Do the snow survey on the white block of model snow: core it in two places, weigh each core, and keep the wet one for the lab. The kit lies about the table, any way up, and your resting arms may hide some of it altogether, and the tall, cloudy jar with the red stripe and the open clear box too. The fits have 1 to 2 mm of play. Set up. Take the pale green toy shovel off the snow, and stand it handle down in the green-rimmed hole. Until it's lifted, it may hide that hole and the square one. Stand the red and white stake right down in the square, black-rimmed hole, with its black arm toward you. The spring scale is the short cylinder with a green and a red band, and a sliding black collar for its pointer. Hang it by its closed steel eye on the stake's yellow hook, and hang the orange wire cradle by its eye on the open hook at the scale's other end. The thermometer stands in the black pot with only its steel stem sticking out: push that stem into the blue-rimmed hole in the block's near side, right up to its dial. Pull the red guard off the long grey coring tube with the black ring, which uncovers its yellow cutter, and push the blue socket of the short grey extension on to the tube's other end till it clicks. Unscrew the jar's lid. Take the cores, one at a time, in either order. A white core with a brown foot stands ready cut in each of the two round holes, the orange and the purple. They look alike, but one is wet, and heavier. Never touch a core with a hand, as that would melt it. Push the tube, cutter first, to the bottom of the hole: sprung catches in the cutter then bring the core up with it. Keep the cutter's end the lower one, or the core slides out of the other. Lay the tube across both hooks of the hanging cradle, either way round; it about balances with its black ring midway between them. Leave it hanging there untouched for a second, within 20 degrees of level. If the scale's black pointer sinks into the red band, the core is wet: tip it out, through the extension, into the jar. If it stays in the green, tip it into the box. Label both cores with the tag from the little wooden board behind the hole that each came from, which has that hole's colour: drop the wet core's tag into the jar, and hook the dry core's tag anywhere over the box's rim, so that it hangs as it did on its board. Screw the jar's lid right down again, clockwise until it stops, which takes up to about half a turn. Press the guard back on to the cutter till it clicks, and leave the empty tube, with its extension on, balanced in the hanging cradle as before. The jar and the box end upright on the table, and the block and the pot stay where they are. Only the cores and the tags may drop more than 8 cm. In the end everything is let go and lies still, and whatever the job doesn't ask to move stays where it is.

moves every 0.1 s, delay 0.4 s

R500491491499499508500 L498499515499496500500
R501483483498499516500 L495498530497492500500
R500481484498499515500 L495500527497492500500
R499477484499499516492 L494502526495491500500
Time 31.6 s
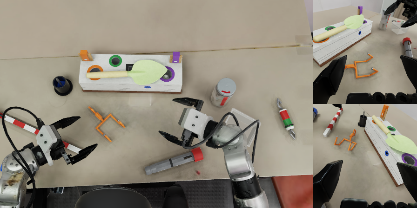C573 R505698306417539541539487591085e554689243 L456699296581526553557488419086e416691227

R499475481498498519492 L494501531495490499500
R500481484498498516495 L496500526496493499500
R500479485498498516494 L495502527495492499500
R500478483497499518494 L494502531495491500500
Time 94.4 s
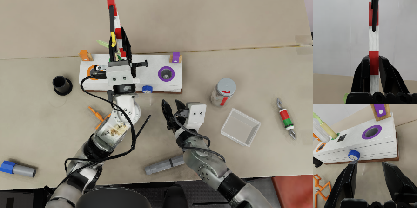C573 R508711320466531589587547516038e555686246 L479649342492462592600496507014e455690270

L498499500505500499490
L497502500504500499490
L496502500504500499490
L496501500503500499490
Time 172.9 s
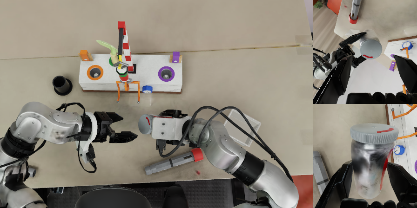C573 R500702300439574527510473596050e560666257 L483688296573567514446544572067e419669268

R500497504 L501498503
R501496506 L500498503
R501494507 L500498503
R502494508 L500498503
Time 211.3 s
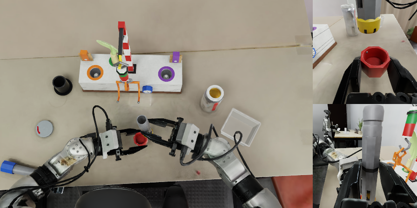C573 R492681295405488530531498595025e560680242 L492715293596521519518506402036e419689251

R502500501 L487497498514514511490
L487497498514514510490
L487498498514514511490
L487497498514514510490
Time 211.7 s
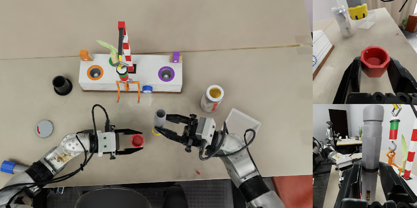C573 R500678297407481530530505595025e560680241 L489713292596528508502520402036e417686253

L487498499515514511490
L487498499515513511490
L487499499515513511490
L486498499514514510490
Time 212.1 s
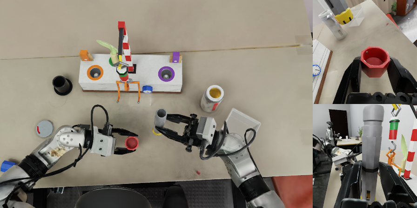C573 R500678297407481530530505595025e561679241 L485712290592540496481535408036e416682256

L487498498514515510490
L486499500514514510490
L486500500515513511490
L486500500515513510490
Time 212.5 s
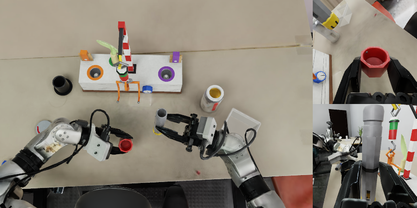C573 R500678298407481530530505595025e561679241 L481712288584552488460546421036e415679258

L486500500515514510490
L488499500515514510490
L487499501515514510490
L487500500515514511490
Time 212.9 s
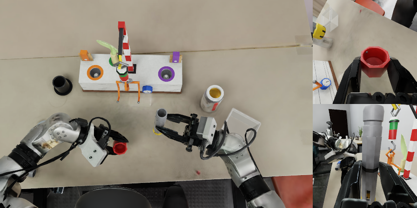C573 R500678298407481530530505595025e561679241 L476712287574565484441552438036e414676259

L487500500515514510490
L487500501515514510490
L487500501515513510490
L487500502515513510490
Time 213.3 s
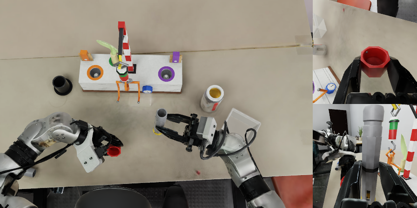C573 R500678298407481530530505595025e561679241 L473713286564575482427552457036e414674260

L487501501515514510490
L487502502516514510490e499500499
L487502501516514510490e498500498
L488502502516514510490
